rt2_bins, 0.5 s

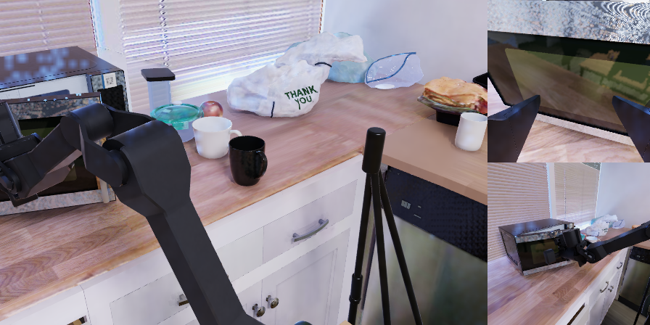R 600 84 164, 94 -18 -30, -18 -98 2, 86. Camera -231 218 541, 68 -56 -47, -63 -77 0

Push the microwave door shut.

0 132 128 126 127 127 127 0
